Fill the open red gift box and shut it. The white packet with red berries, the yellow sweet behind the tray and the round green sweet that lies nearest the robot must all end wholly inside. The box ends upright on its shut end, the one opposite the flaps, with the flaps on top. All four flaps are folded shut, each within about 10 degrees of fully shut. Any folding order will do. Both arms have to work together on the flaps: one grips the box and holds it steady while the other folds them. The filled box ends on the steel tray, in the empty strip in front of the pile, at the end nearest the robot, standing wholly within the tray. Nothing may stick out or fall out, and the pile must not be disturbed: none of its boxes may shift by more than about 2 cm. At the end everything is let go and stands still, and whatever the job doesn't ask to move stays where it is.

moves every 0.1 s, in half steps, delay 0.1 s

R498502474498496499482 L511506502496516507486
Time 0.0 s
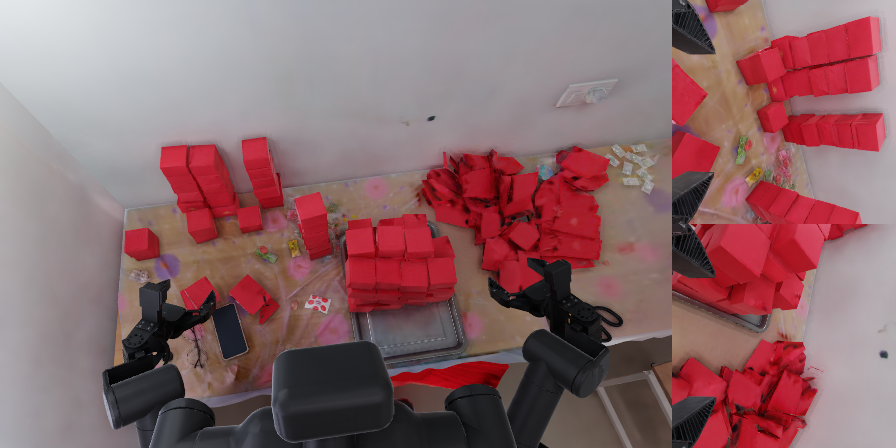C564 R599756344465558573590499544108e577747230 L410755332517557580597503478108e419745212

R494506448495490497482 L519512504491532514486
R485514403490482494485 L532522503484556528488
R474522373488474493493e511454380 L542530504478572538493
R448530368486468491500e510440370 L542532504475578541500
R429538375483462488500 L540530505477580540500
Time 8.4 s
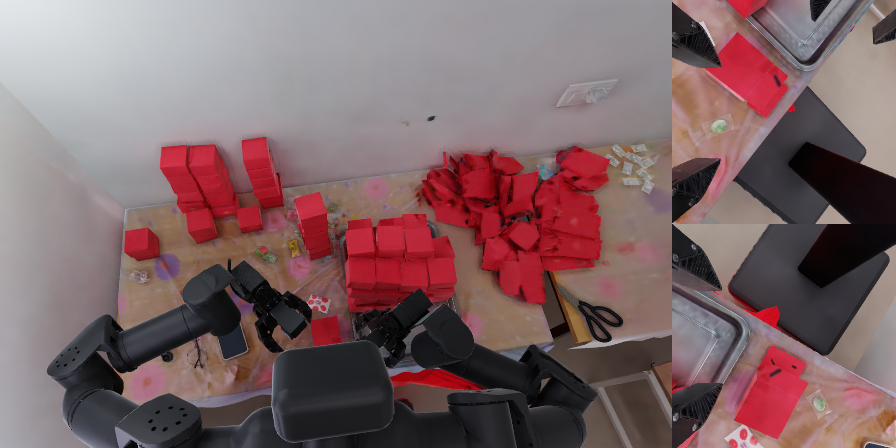C564 R514778298480597489431494572090e602730262 L469774302534590471438498422090e381712267

R420538527538418479500 L423450479463430482500
R423542529541420484500 L424452481465434484500
R428542527539422484500e443482579 L441466485475454490500
R432542524538424485500e443476579 L457482492485472495500
R452530524528444489500 L482492494493486497500
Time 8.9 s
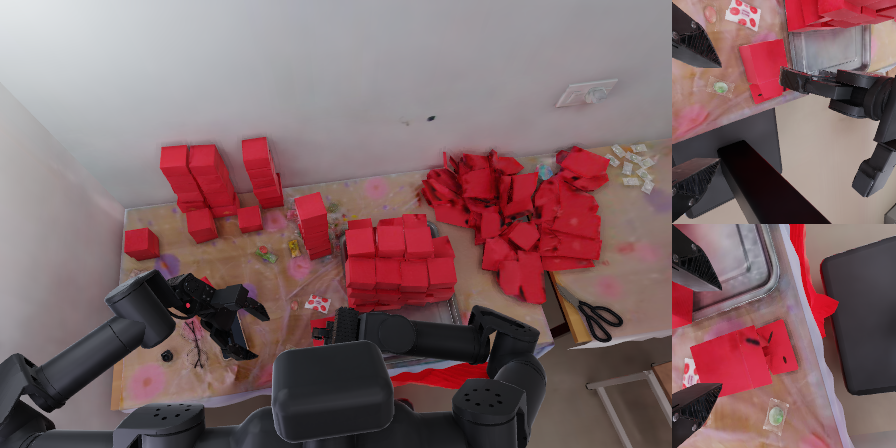C564 R494788305495598517400495504090e585731285 L454762297562574473484478404090e367693247

R468520514519466491500 L491500498
R484510510509486496500
R492504502e495492512
Re502492508
hold
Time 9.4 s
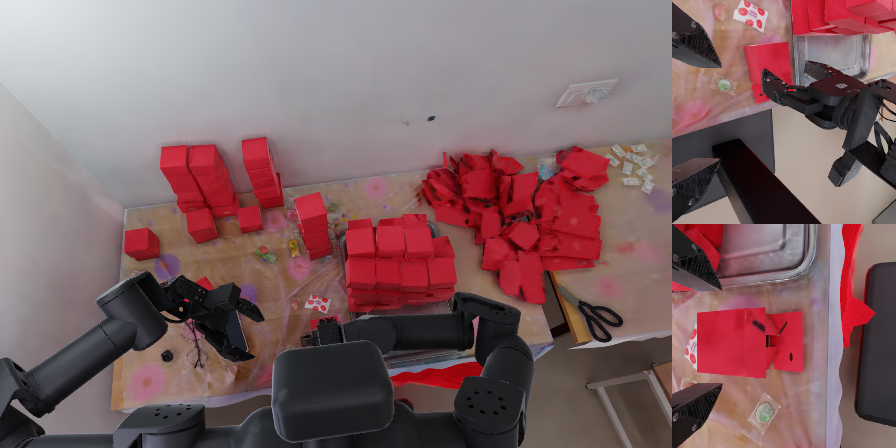C564 R489791307495596527402500482090e579729292 L452762297563573474488477404090e366689245

hold
hold
R500512500
R500524502
R501536504
R501542506
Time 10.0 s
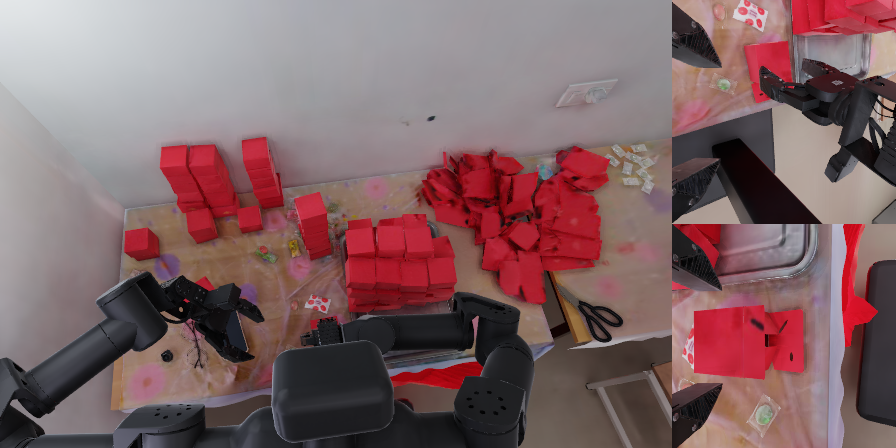C564 R489794308495596528402500483090e579729292 L452762297563573474488477404090e366689245

R499544506e497498505
R499544504e497498505
R500536508
R499530506
R500518502
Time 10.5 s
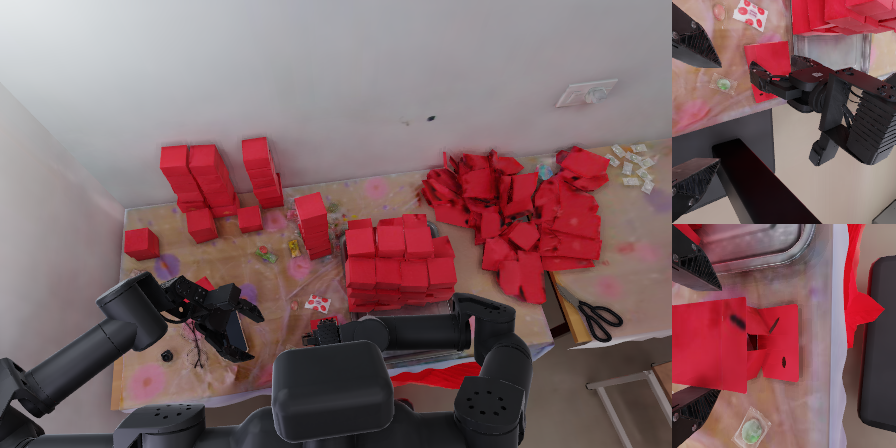C564 R488804310495596527402500483090e578729292 L452762297563573474488477404090e366689245

R500508498
hold
hold
hold
R500500498500498500460 L500500500500500500460
R500500500500498500460 L500500500500500500460
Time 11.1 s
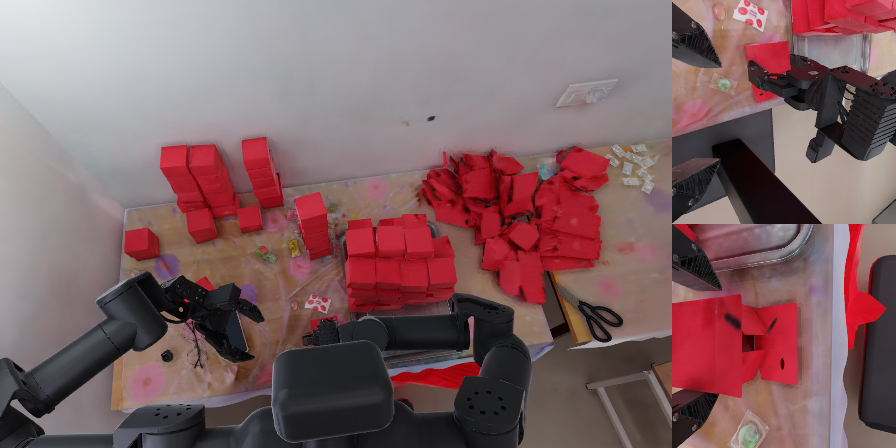C564 R488805310495596527402500482087e578730292 L452762297563573474488477404088e366689245

R500500500500500500460 L500500500500500500460
R500500502500500500460 L500500500500500500469
R500500502500500500460 L500500500500500500483
R500500500500500500460 L500500500500500500491
hold
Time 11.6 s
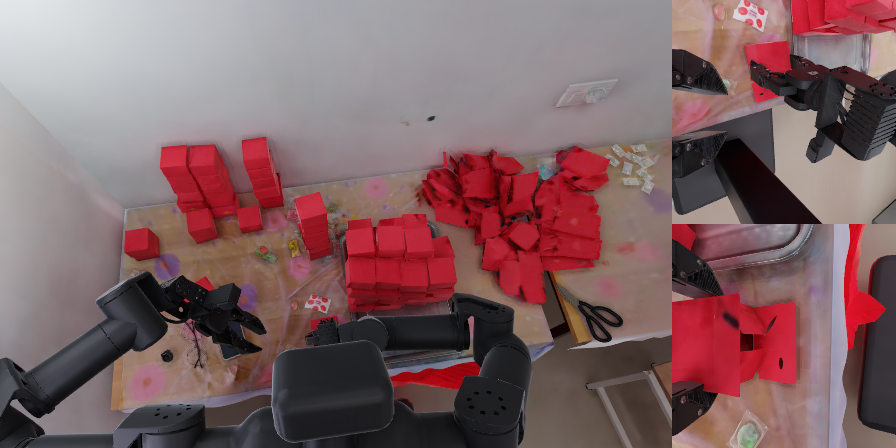C564 R488805310495596527402500482074e578730292 L452762297563573474488477404038e366689245

hold
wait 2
R500478498498502500490
R501456496498504500490
R495448497493522504490
R492454492485538506490
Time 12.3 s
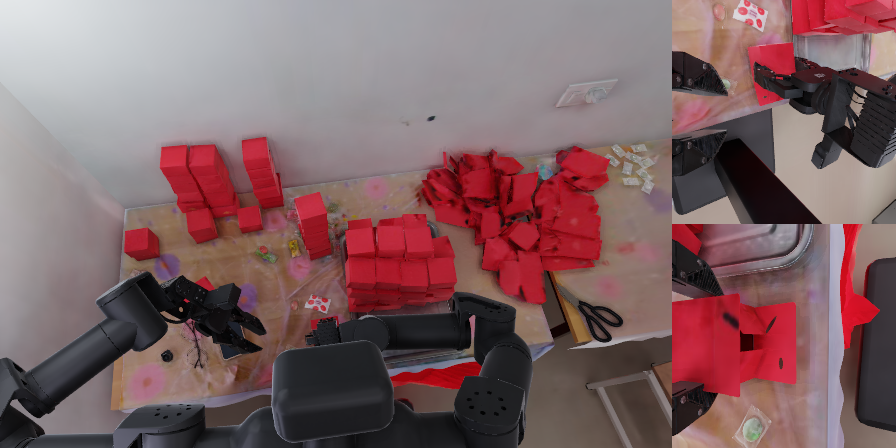C564 R489801309497597525401500486074e578730292 L452762297563573474488477404037e366689245

R486462483474558510490
R482466477466572512490
R484470477464578513490e481524480
R482470477464578515490e484518485
R486474485466576522490 L511500504
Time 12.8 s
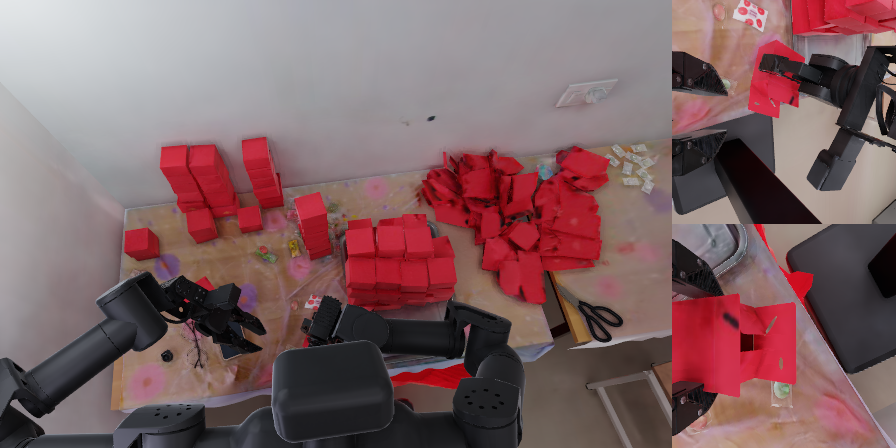C564 R486792305496600501410496544074e575735287 L452762297563573474488477404037e366690246

R487478487468576530490 L522500507
R496486491471576536490 L550498513
R498488492474576539490e539524423 L570498516
R503492493476574539490e536524409 L574496515
R503490497478570536490 L563496514
